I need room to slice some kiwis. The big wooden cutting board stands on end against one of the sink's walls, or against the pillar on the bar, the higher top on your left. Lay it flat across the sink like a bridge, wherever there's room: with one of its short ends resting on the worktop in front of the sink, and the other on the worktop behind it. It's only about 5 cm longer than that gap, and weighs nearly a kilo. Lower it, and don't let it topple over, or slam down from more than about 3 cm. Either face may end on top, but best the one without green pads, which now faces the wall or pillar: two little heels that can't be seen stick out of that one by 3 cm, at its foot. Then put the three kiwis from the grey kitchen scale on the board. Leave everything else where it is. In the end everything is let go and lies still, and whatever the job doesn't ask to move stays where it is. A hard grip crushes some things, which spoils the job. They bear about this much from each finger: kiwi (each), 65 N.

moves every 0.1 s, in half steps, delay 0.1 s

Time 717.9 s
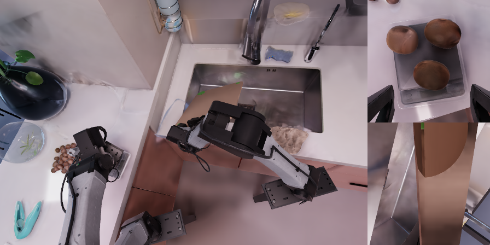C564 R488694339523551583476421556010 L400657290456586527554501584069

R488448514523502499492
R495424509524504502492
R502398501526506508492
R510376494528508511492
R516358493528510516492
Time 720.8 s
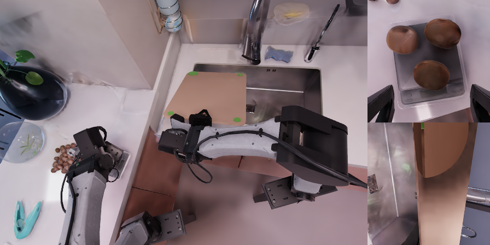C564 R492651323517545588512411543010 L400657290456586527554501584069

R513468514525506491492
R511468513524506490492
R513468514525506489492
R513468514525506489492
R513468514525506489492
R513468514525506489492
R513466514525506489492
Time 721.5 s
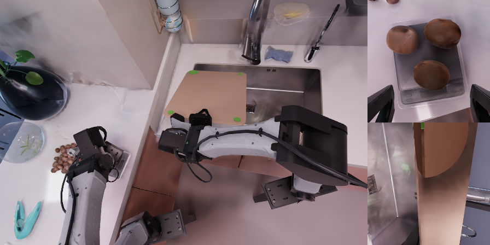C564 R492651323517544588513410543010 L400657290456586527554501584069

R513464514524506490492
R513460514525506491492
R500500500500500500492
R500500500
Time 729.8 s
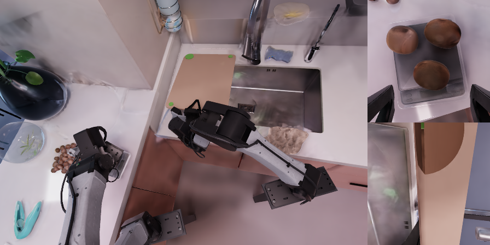C564 R482688356521515596504401515010 L400657290456586527554501584069

R500552500
R504544497
R504536497500498496492
R498522499
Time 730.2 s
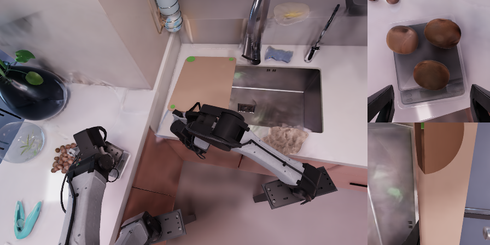C564 R483695356522515596502401514010 L400657290456586527554501584069

R496518503505500503492
R497518501
R498520499
R501522498
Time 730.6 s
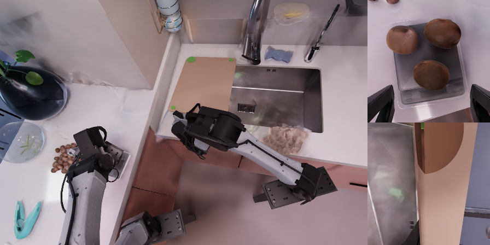C564 R483697356523512597503401512010 L400657290456586527554501584069

R499524497
R499524497
R497518498
R497514498
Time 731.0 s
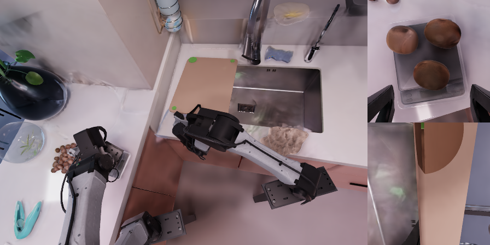C564 R483700356524512596504401511010 L400657290456586527554501584069

R497510498
R497508498
R497510498
R497510498
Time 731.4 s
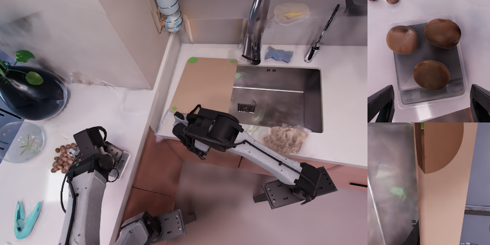C564 R483700356524511596504401511010 L400657290456586527554501584069

R497510498
R497510498
R497508498
R497506498
R496506500
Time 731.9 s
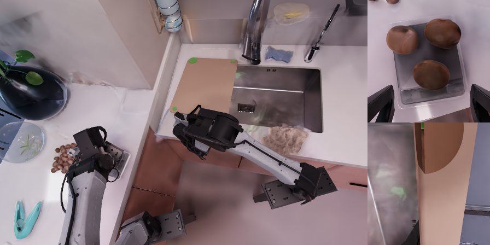C564 R483700356524512596503401511010 L400657290456586527554501584069

R496506500
R496504500
R497504498
R498504499
R498504499
R498504499
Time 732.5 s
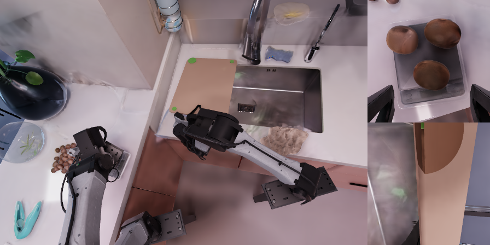C564 R483700356523512597504401511010 L400657290456586527554501584069

R498504499
R498504499
R498504499
R498504499
R498504499
R498504499499498497540
R498504499499498497540
R501506498497498496540
R501512498496498495519
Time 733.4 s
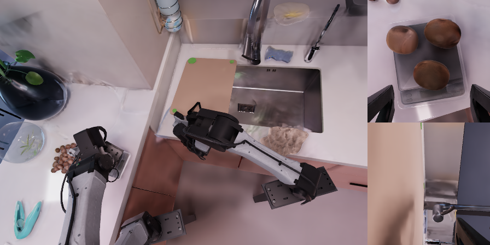C564 R483699356523511597506401510051 L400657290456586527554501584069

R501512498496498495512
R501512498496498495500
R501512498496498495500
R501512498496498495500
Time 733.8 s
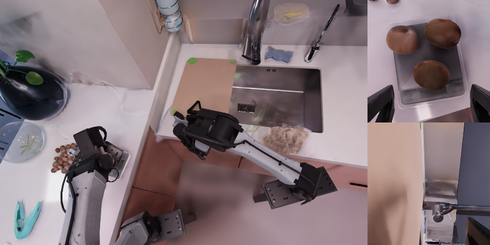C564 R483699356523511597505401510066 L400657290456586527554501584069

R501510498
R502510505484498500500
R503510511472498505500
R502512513461498508500
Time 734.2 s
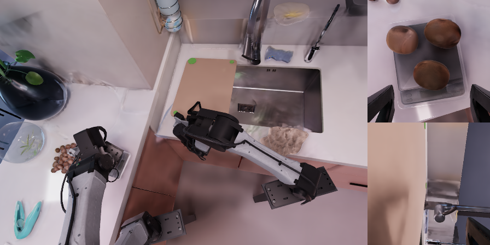C564 R483702356522514596504401514066 L400657290456586527554501584069

R501504514456500512500
R500510512452500512500
R502522508448500510500
R503526506447500509500
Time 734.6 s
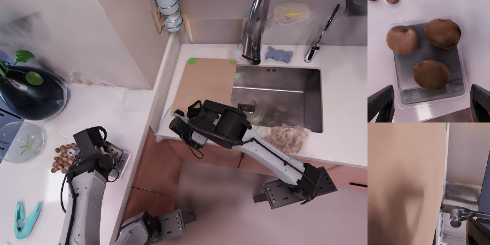C564 R483704357520534592510406533066 L400657290456586527554501584069

R505522503447500509500
R504516500449500508500
R503510499449500508500
R498500492465500505500
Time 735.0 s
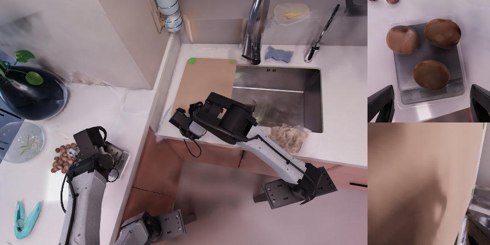C564 R484710357518557580514418555066 L400657290456586527554501584069

R497490485477500503500
R495482481488500500500
R496480479491498500500
R496482479494500499500
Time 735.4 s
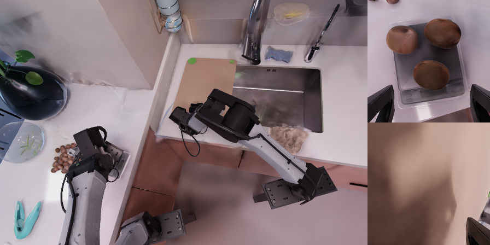C564 R484712356517565574517424563066 L400657290456586527554501584069

R495482476
R495484476
R496484479
R498486483
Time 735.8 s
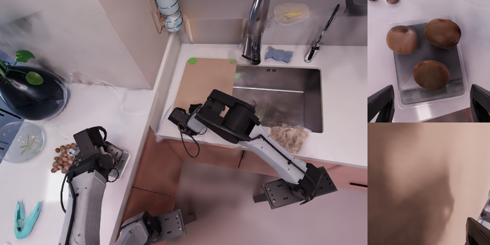C564 R483711355518565574517424563066 L400657290456586527554501584069

R499488486
R499490486
R499490486
R499490486
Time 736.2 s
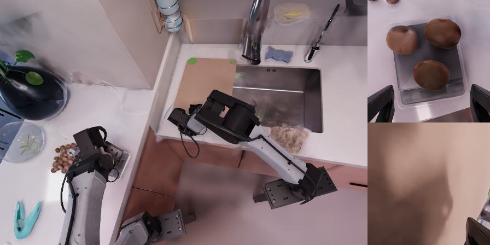C564 R483711354518565574517424563066 L400657290456586527554501584069

R500490488
R501494494
R503496499
R504496505
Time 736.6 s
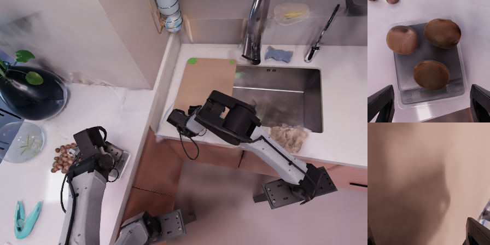C564 R482710352517567572517426565066 L400657290456586527554501584069

R503496506
R503496506
R502496505
R501496503
R501496503
R501496503
R501496503
R501496503
R497496489
R492496473
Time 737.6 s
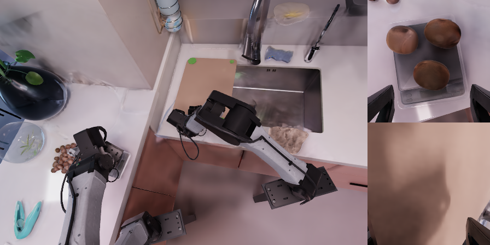C564 R482710352517568572517426565066 L400657290456586527554501584069

R491496458
R489498446
R516486447497504505500
R546472455492506509500
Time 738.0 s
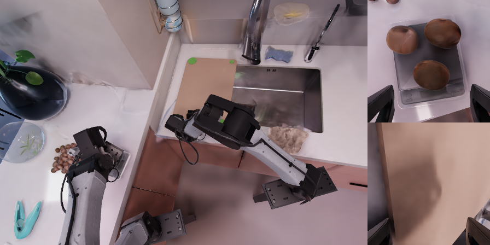C564 R480708346516567573514426565067 L400657290456586527554501584069

R561482456485506510500
R573500472481506510500
R577516477475504511500
R582524477474502510500
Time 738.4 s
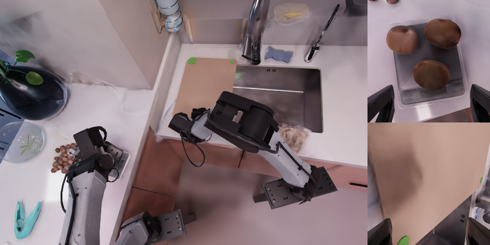C564 R489698342515567572519426565067 L400657290456586527554501584069

R581520482474500510500
R572516486474498513500
R566516484474496513500
R568516485473496512500
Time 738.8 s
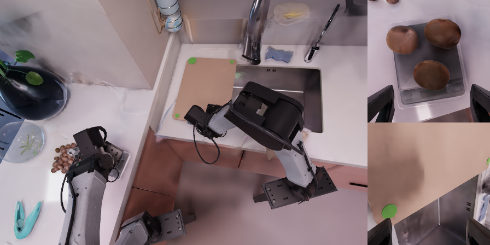C564 R504694342515572567525431568067 L400657290456586527554501584069

R569516484474494510500
R567520483474494510500
R568520481474494510500
R567520478475492511500
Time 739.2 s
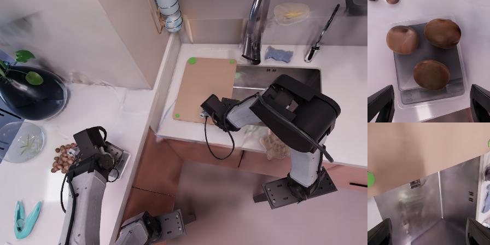C564 R517690343514576563530436571067 L400657290456586527554501584069

R564520476475492511500
R564520476476492510500
R563520478478490511500
R560522474476490510500
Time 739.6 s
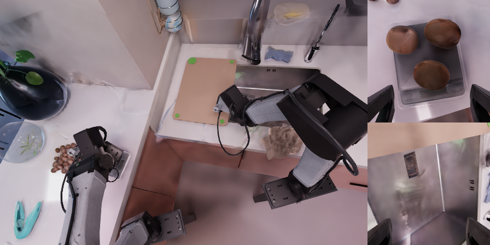C564 R531687344512579560534440573067 L400657290456586527554501584069

R562522471477490512500
R562520471477490512500
R560524467477490512500
R559526464477488512500
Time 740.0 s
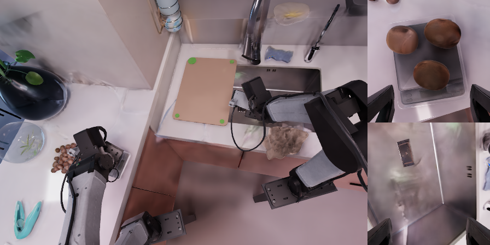C564 R545683344512580558537442573067 L400657290456586527554501584069

R555528464477488512500
R548530463479488513500
R523532467480486512500
R512534466481486514500
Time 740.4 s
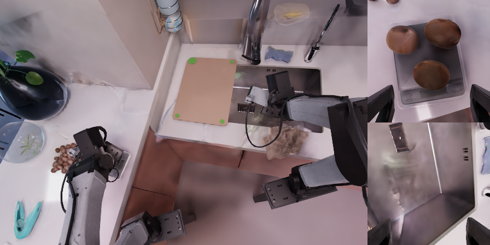C564 R559680343512581557539444572067 L400657290456586527554501584069

R507536467481486514500
R511536467482488515500
R508534470483490514500
R498536471485488514500
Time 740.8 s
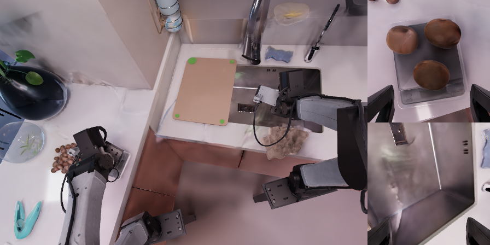C564 R565680342511582556539445574067 L400657290456586527554501584069

R492534473485490514500
R490536474484490516500
R490534476486492517500
R490534476486492517500
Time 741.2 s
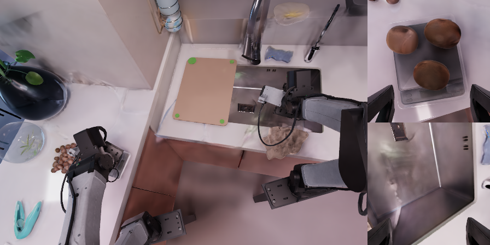C564 R568680341511583555538445574067 L400657290456586527554501584069

R488532477487492515500
R482532479487490515500
R478534478487490515500
R475536479487492515500
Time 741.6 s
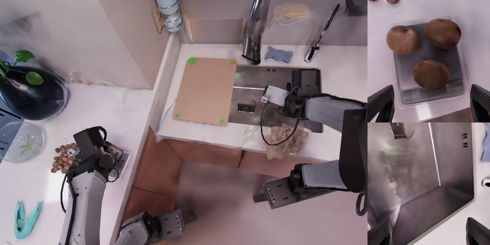C564 R570679341511583555538445574067 L400657290456586527554501584069

R473536478487492515500
R475536479487494515500
R473536478487494515500
R477534480487494515500
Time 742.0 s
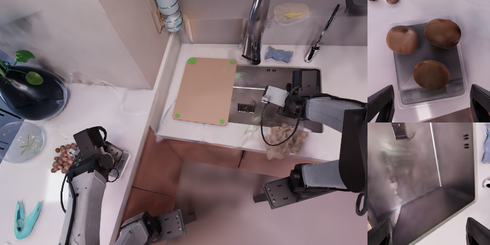C564 R569680340509583555538446575067 L400657290456586527554501584069

R481528485489496512500
R487518490492498509500
R493508496
hold
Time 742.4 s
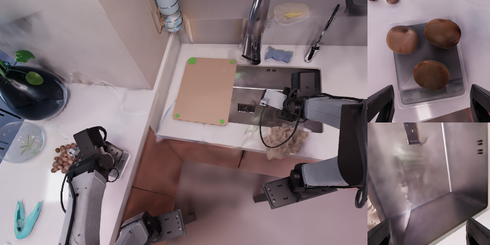C564 R567683338503586551539452579067 L400657290456586527554501584069

hold
hold
hold
hold
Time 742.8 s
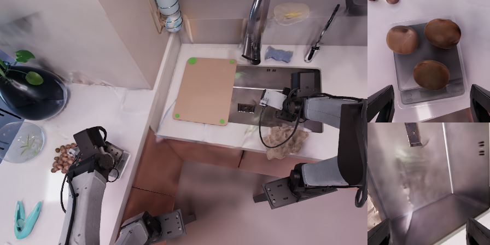C564 R566684338502586550539453579067 L400657290456586527554501584069

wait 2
L493524505
L486544508
L482560511
L486548508
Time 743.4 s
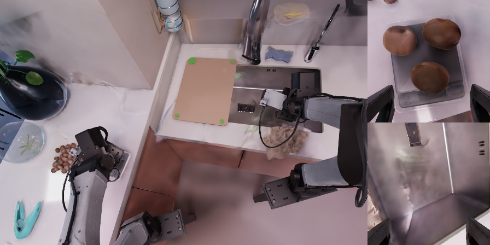C564 R566684338502586550540453579067 L400660290456586527554501584069

L487536511
L488528514
L490534510
L492534507
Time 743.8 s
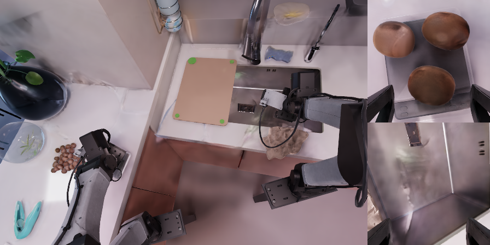C564 R566684338502586550540453579067 L398667291456586527554502584069

L492528507
L492524507
L493524505
L494526503
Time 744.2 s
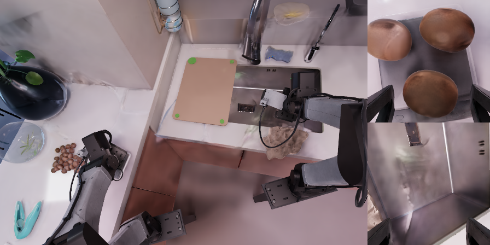C564 R566684338503586550540453579067 L397669292456585528555501584069

L495524502
L496520500
L498514499
L499512497
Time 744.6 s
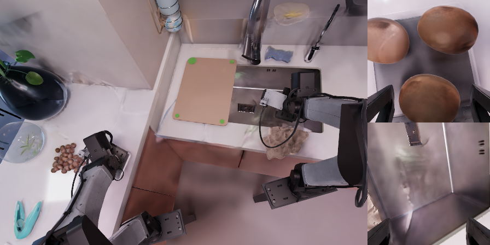C564 R567684338503586550540453579067 L396671293456585528555501584069

L500512496
L500512496
L500512496
L500510496
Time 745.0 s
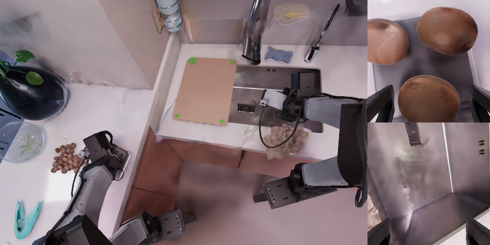C564 R567684338503586550540453579067 L396671293456585528555501584069

L499508497
hold
hold
hold
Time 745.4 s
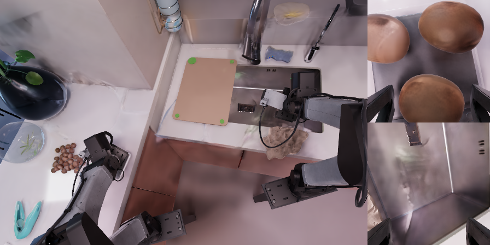C564 R567684338503586550540453579067 L396673292456586528555501584069

hold
hold
L501500498500500500495
L501500498500500500495
L501500498500500500490
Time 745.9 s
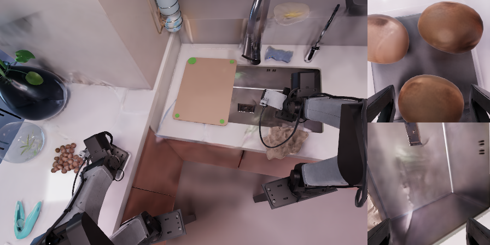C564 R567684338503586550540453579067 L396673292456586528555501584066

L500498500500500500490
L500498500500500500490
L500498500500500500490
L500498500500500500490
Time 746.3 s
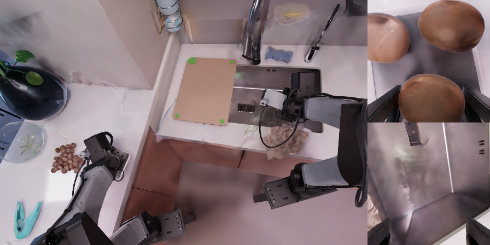C564 R567684338503586550540453579067 L396673292456586528555501584052

L500498500500500500490
L500498500500500500490
L500498500500500500490
L500498500500500500495
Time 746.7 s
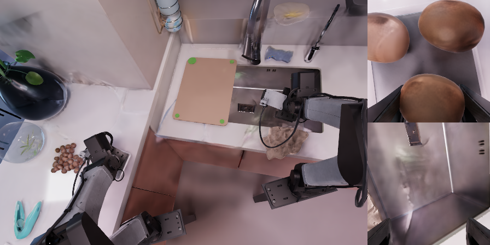C564 R567684338503586550540453579067 L396673292456586528555501584047

L500498500500500500495
L500454500500500500495
L500408500500500500505
L517384523502506501500
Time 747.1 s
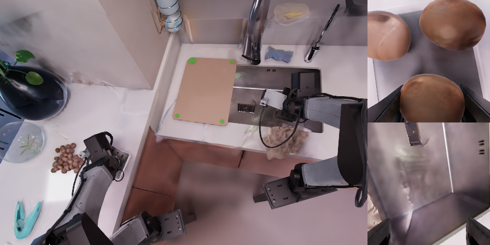C564 R567684338503586550540453579067 L397671292457586527555501584046

L533386544503512502500
L557440546497520498500
L571484540490522497500
L562506533492518498500
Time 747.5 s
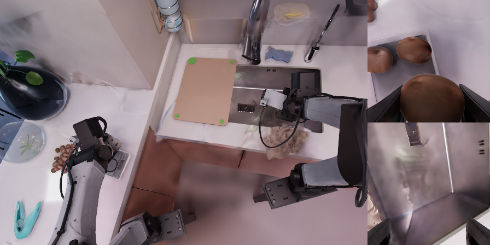C564 R567684338503586550540453579067 L402654300459584535563499578046

L560510540494520499500
L558504551501520503500
L554500555503520504500
L555500561505520503500
